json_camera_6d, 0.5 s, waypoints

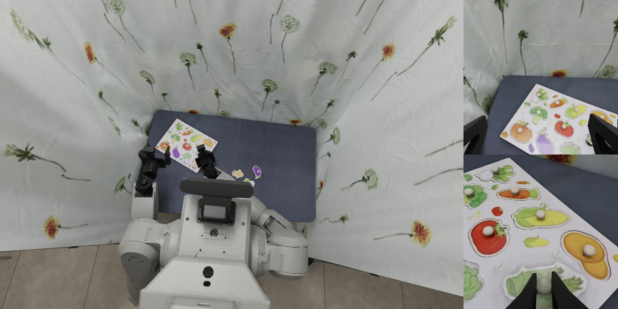R -170 -19 1407, -31 -58 75, 93 -34 12, 13. L -343 -32 1154, 8 -77 63, 100 9 -1, 89. Camera 1371, 2 -32 -95
{"right": {"position": [-0.170, -0.019, 1.407], "rotation": [-0.187, -0.741, -0.645, 0.933, -0.340, 0.120], "gripper": 0.013}, "left": {"position": [-0.343, -0.032, 1.154], "rotation": [0.046, -0.626, -0.778, 0.996, 0.088, -0.012], "gripper": 0.089}}

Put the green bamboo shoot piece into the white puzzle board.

{"right": {"position": [-0.173, -0.018, 1.416], "rotation": [-0.203, -0.771, -0.604, 0.948, -0.308, 0.075], "gripper": 0.007}, "left": {"position": [-0.343, -0.033, 1.151], "rotation": [0.046, -0.624, -0.780, 0.996, 0.086, -0.010], "gripper": 0.089}}
